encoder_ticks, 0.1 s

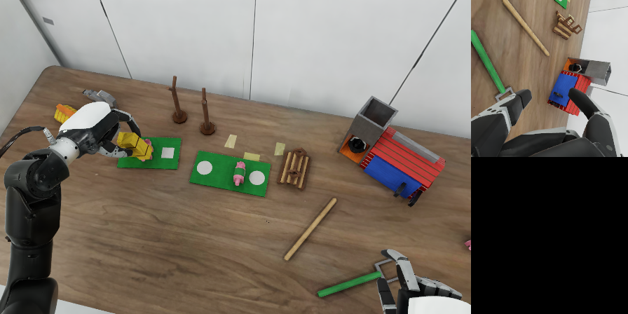R joints 24 -23 -2 -42 -63 6 -2, 328 -260 173, 73 19 -65, 64 14 76, 45, tips -10 122 180, -8 188 174, -12 129 110, -34 125 105, -51 127 109. L joints -23 24 11 -11 53 15 -60, 500 266 107, 5 -60 -80, 98 -10 14, 28, tips 53 131 170, 49 181 163, 41 132 105, 62 129 97, 78 128 96. Camera 169 -42 764, 46 10 -88, 22 -98 0
2324,1788,2026,1574,1332,2119,2020,45,-10,122,180,-8,188,174,-12,129,110,-34,125,105,-51,127,109,1786,2317,2168,1923,2654,2221,1368,28,53,131,170,49,181,163,41,132,105,62,129,97,78,128,96

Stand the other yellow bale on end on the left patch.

2324,1788,2026,1574,1332,2119,2020,50,-10,123,180,-8,188,174,-12,129,110,-34,125,105,-51,127,109,1754,2262,2101,1932,2765,2276,1380,13,53,131,170,49,181,163,41,132,105,62,129,97,78,128,96
